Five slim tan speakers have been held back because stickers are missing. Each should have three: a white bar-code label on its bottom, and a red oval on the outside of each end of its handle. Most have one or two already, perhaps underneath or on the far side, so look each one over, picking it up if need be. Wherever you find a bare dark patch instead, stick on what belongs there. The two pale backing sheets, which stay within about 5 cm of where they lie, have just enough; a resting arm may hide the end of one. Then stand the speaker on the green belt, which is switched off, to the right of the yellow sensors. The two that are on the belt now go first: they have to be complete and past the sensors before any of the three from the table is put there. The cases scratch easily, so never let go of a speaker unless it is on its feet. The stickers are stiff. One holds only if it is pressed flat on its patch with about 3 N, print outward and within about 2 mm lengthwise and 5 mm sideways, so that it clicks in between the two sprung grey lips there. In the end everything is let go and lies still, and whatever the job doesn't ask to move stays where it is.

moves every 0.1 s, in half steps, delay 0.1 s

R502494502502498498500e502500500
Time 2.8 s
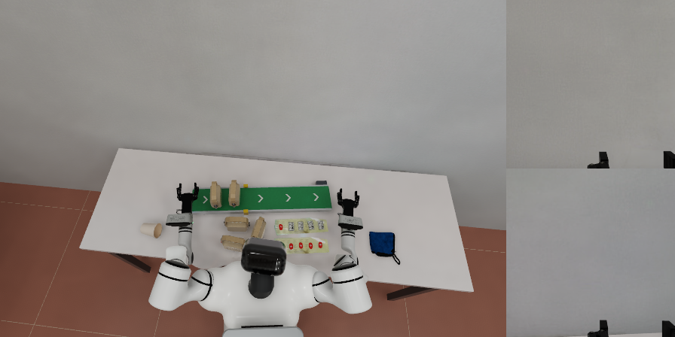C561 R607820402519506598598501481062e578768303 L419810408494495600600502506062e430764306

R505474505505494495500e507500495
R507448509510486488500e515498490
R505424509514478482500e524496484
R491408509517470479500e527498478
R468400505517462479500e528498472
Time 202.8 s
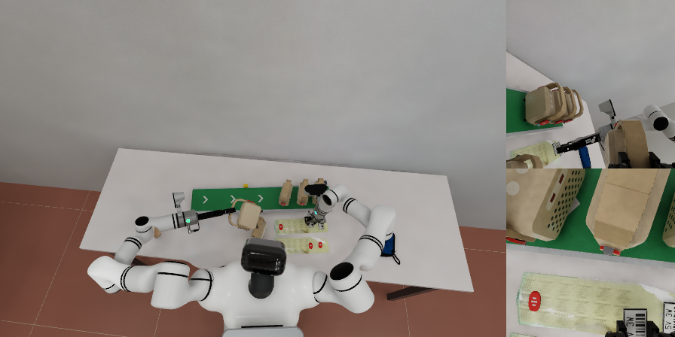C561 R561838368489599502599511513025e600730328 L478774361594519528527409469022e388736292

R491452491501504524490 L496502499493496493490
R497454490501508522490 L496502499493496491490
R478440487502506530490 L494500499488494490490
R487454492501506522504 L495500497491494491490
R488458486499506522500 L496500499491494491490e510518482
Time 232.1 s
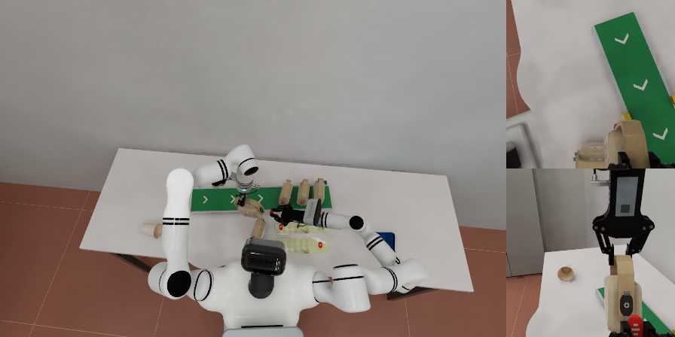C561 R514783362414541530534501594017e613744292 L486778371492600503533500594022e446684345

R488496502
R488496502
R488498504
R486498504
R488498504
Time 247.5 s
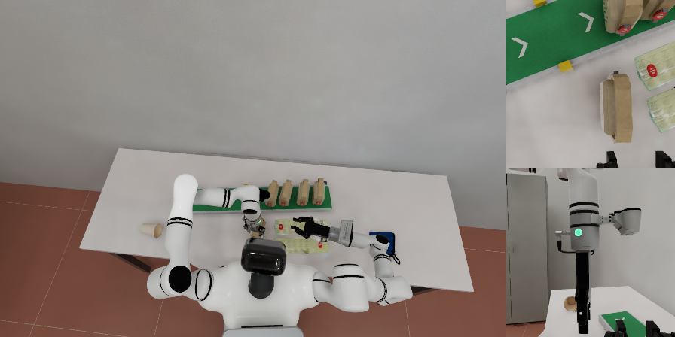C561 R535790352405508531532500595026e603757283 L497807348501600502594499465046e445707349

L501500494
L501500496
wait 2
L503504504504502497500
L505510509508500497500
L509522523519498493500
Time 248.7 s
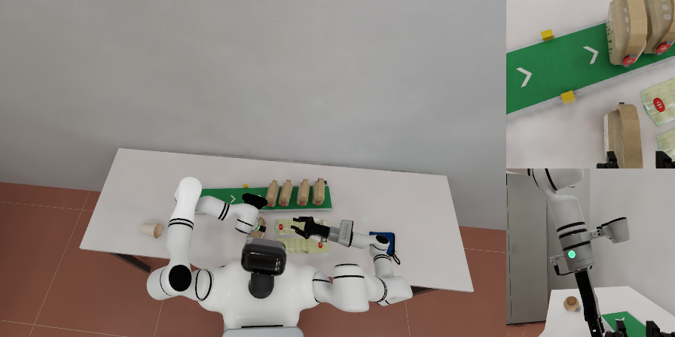C561 R535789352405508531532500595026e603757283 L500815356510596527595500467046e445713348

L505524509506502497500e489550492
L503526508504498497500
L505520507
L503516504
L503512504e493530491
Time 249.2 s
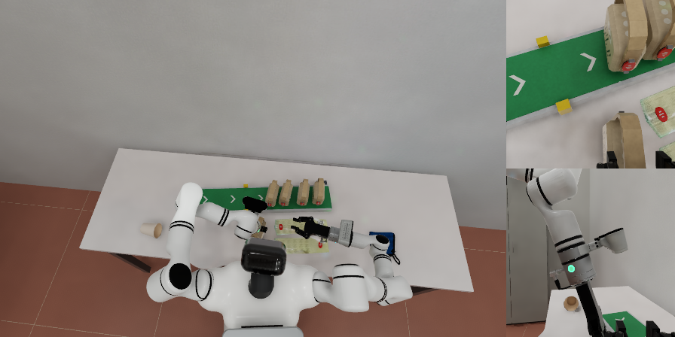C561 R535789352405508531532500595026e603757283 L501820359512594532594499467046e444721347

L503514504e490536489
L500518500
L500516502
L502508502502500500460
L500504500502500500460
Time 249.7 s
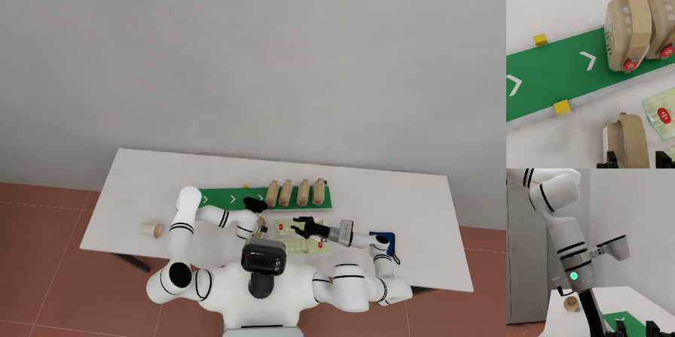C561 R535789352405508531532500595026e603757283 L502824360512594533594499467034e443726345

L500502498500500500467
L500502498500500500479
L500502498500500500479
L500502498500500500479
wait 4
L500486498
L500472498
L499438508497502496490
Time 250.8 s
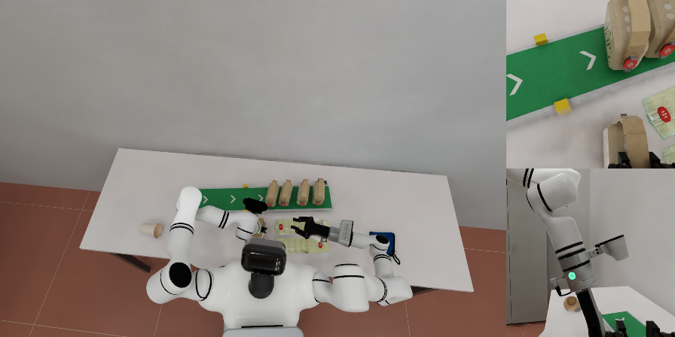C561 R535789352405508531532500595026e603757283 L502822359512594532594499467022e442725345

L494414515497502494490
L487410534493506483490
L480418543488510473490
L464424546485506470490
L461426534485506470490
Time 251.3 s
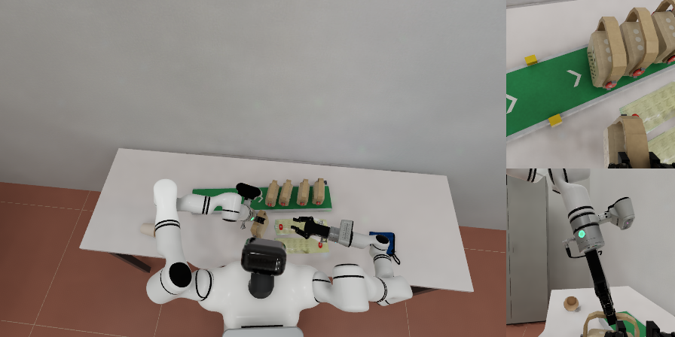C561 R535789352405508531532500595026e603757283 L501803362528593522589483458022e426713345

L462428534484504470490
L465428537481504468490
L469430537481504468490
L470434531479504469490
L471434524479506469490
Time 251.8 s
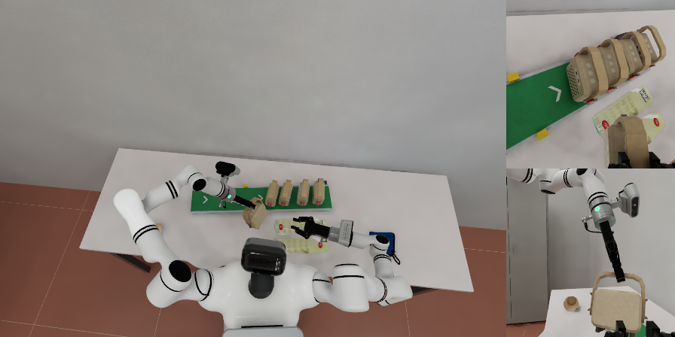C561 R535789352405508531532500595026e603757283 L494785370554584505576454453022e406708336

L475434524479508469490
L481438519480510471490
L486438518482510472490
L498450512487508478490
L503466508492506485490
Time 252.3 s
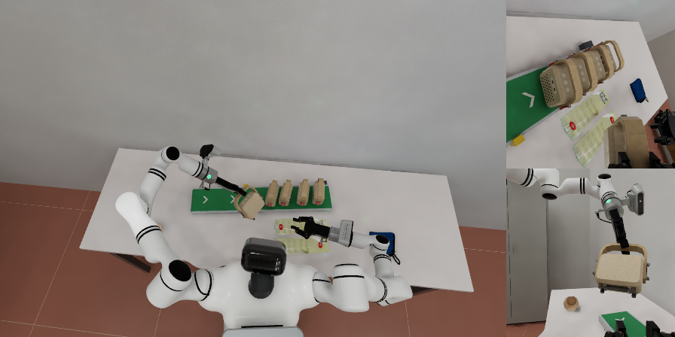C561 R535789352405508531532500595026e603757283 L487770377572568488558431457022e408713337

L504482501495504493490
L506488501
L506492499
L504494499
L504494499
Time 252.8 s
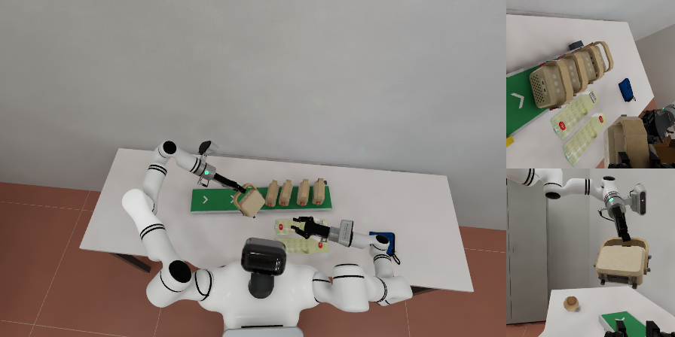C561 R535789352405508531532500595026e603757283 L487767377575565484554427458022e412713340

L504494501
L502496502
hold
hold
hold
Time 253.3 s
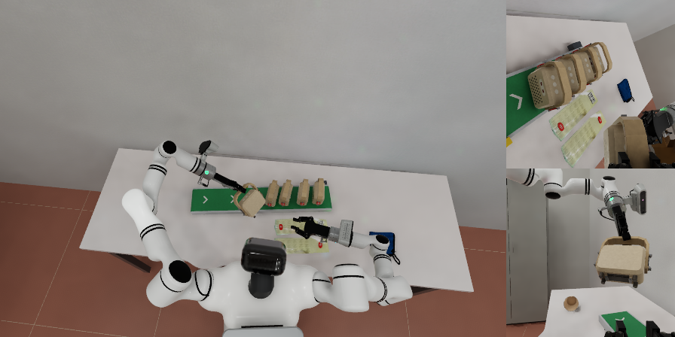C561 R535789352405508531532500595026e604756283 L487766377575564485554427458022e412713340

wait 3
R498502502495500497505
R497504505489500494505
R496506513480502489500
R497506519473502484500
R496502525471502480500
R496500527471502478500
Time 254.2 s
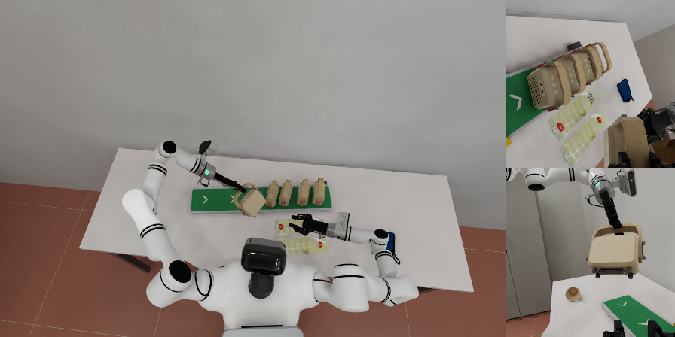C561 R533790355407521530534515593031e607752284 L487766377575564485554427458022e412713340

R496498529471504478500
R496498529471504478500
R496500527472504476500 L498502498508506501490
R496500527472506476500 L497504496514512500490
R498504525474506475500 L491506495521518503490
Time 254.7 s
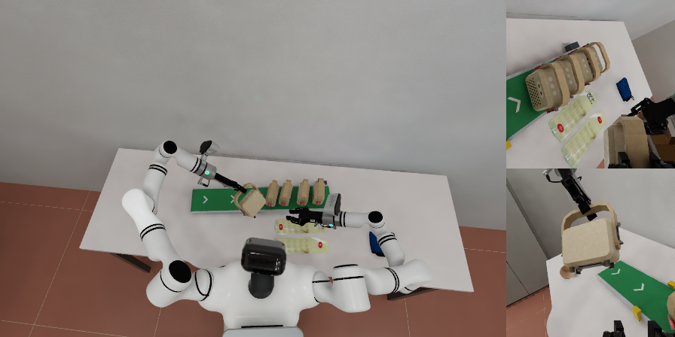C561 R531790362414545525543536583031e615740293 L488766377575564484552428453022e412713340

R500508524476508475500 L487510494525522504490
R499514520476508475500 L487508494527526504490
R498516516476508475500 L487508494527526504490
R498522512478510473500 L489508494527526504490
R496526511480512473500 L489508494527526504490
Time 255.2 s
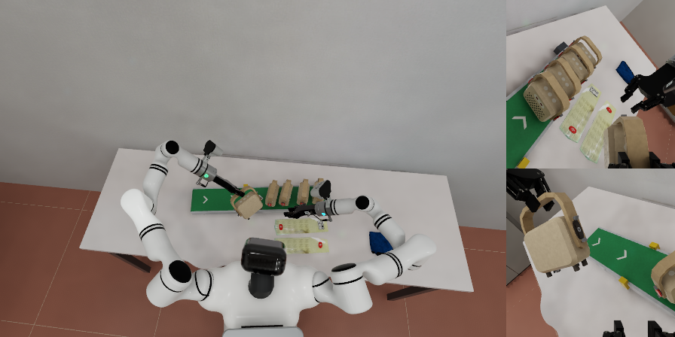C561 R531795366428568517559546567031e616727307 L486768375570569483539443428022e412712339

R497532507482512472500 L487510494525526504490
R497536505484512474500 L487508494525528504490
R496544501486514472500 L487508494525530504490
R493548497486514472500 L489506496525530504490
R489550492486514472500 L489508494523528505490
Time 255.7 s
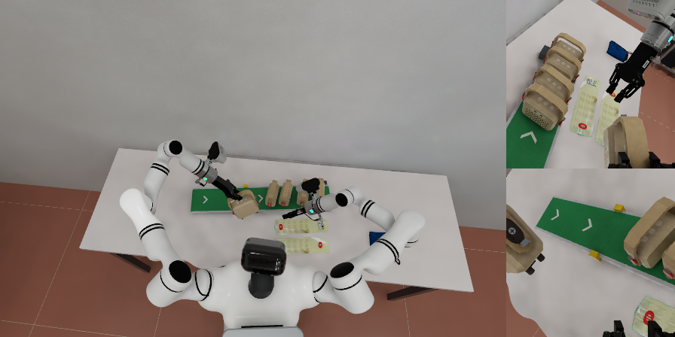C561 R531806365450586511579540546031e610718322 L483770373564575482518463409022e412711340

R489556492486516472500 L489508494525530504490
R488560488490514471500 L487508494525530502490
R488562486490516471500 L487508496523530503490
R488560484490514473500 L487508496519528505490
R488552488493512477500 L489506496517524504490
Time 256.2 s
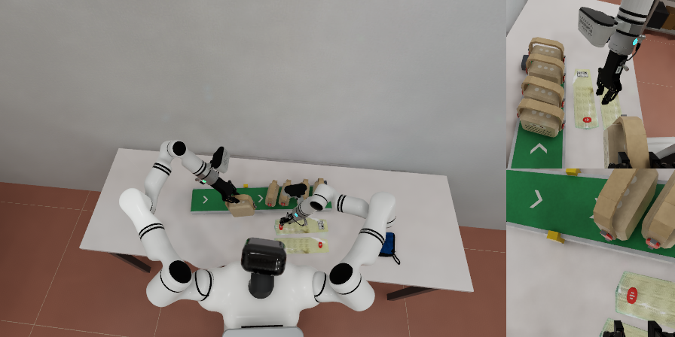C561 R531822362475597506594523525031e595717336 L481772371557580482492483402022e412710340

R490542489493510481500 L493506495512520502490
R493534491496508484500 L492506497510514503490
R495528493496508486500e467534507 L494506499510512503490
R497524492496506488500e474534502 L494504499508512503490
R497522490497508492500 L490504501507508503490
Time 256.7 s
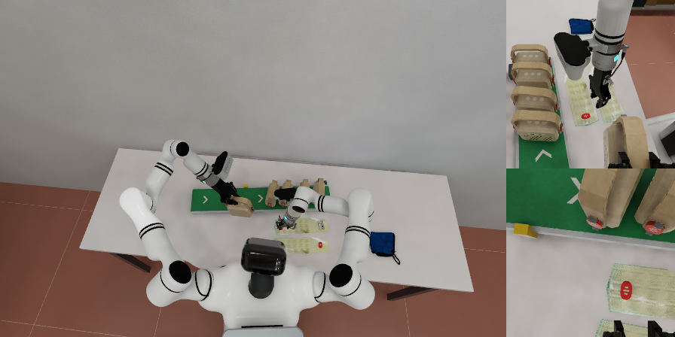C561 R529831361491600503598509515031e583723341 L481773370553582481476493403022e412710340

R499518492497506492500 L494504501507508503490
R499514496497504492500 L494504501506506501490
R497512496499504492500 L494502501504506501490
R499514494499506492500 L492504501504508501490
R500512498497504494500e484522498 L494504501505508503490
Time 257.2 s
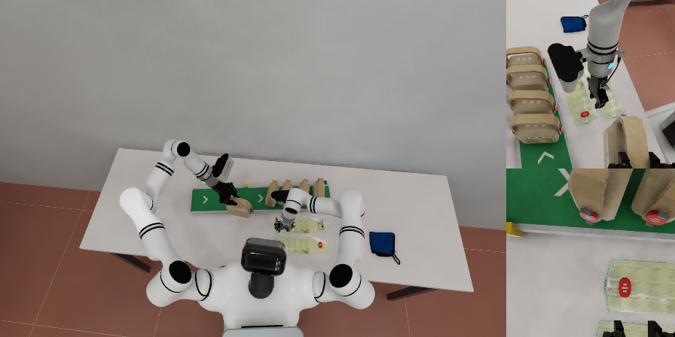C561 R529835359497600501600502509031e577727342 L480773369552584481469498405022e412709340

R500506500e493518497 L496504501
R500504498
L496504501
L496504501
L496504501
